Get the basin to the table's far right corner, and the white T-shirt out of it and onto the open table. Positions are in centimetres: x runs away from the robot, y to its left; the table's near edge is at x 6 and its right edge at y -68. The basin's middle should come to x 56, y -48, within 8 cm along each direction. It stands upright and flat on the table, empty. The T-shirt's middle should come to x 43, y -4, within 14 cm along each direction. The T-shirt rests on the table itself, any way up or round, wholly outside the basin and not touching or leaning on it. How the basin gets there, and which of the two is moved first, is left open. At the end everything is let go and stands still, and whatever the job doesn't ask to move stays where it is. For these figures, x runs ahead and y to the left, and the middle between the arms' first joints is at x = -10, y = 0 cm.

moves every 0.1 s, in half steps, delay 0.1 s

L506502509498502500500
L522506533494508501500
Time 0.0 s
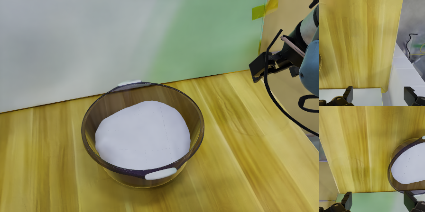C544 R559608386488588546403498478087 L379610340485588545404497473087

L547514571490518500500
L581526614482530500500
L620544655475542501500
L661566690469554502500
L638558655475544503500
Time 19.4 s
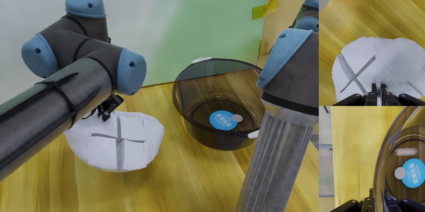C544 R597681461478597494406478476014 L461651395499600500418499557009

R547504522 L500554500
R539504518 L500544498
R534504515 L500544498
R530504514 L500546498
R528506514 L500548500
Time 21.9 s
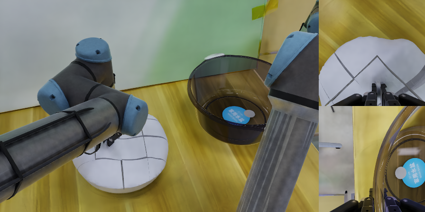C544 R609682468478597494406478476014 L461677395499600500418499557009

L500514498
L500512498
L500512498
L500512500
L500512500
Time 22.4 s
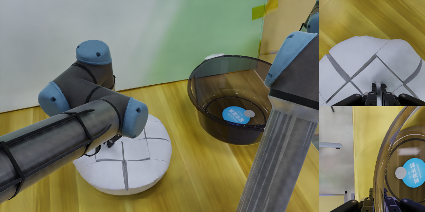C544 R609682468478597494405478476014 L460678395499600500418499557009

L500512500
L500512498
L500514498
L500514498
L500512498
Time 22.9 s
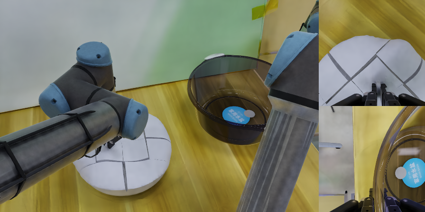C544 R609682468478597494405478476014 L461679395499600500418499557009

L500508500
L500506500
L500506500
L500504498
hold
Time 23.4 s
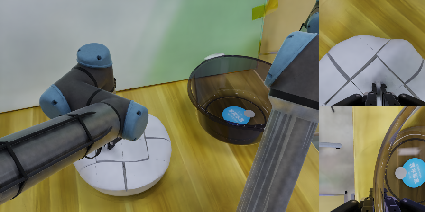C544 R609682468478597494405478476014 L461680395499600500418499557009

hold
R500498500500500500540 L500500500500500500540
R500496500500500500540 L500496500500500500540
R500494500500500500540 L500494500500500500540
R502492500500500500540 L500492500500500500540
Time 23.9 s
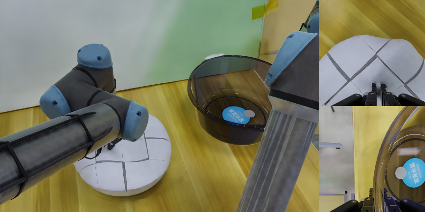C544 R609682468479597494405478476016 L460681395499600500418499557014

R504480503500500500540 L500480500500500500540
R505468503500500500540 L502468502500500500540
R509458504500500500538 L502456502500500498539
R509452504500500500533 L502450502502500498538
R511448504502500500531 L502446502502500498527
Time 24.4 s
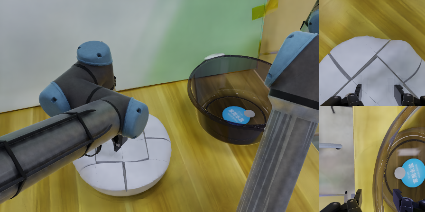C544 R610679468478597493406477476061 L460678395499600500418500557066

R511446504502500500521 L500446500502500500514
R511444504502500498507 L500444500
R509452504 L500452500
R509452504 L500452500
R509450504 L500452502
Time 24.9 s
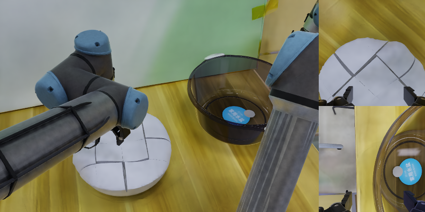C544 R611673468479597493406478476087 L461671395499600500418499557086

R511448504 L500450502
R511444504 L500448502
R511444504 L500446502
R511444504 L500446500
R511444504 L500444500
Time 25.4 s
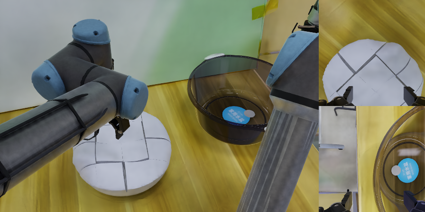C544 R613666468479598494405478476087 L461664395499600500418499557086

R511446504 L500446500
R507460504 L500458500
R505472503 L500470500
R504484503 L500480502
R502492502 L500488502
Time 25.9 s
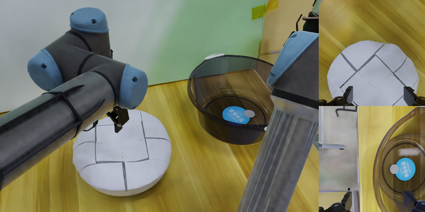C544 R614660469479598494405478476087 L461658395499600500418499557086

R502494502 L500492502
hold
hold
hold
hold
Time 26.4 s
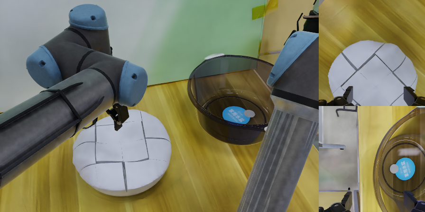C544 R615659469479598494405478476087 L461656395499600500418499557086

hold
hold
hold
hold
hold
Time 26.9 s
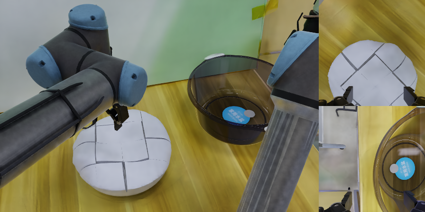C544 R615658469479598494405478476087 L461656395499600501418499557086

hold
hold
hold
hold
hold
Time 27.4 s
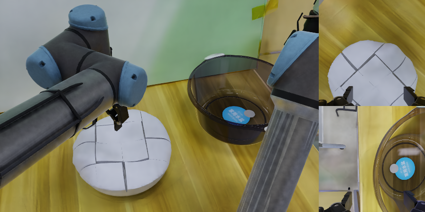C544 R615659469479598494405478476087 L460657395499600500418499557086

hold
hold
hold
hold
hold
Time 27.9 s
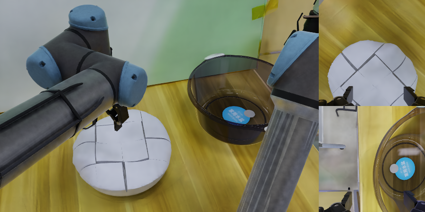C544 R615659469479598494405478476087 L460657395499600500418499557086

done
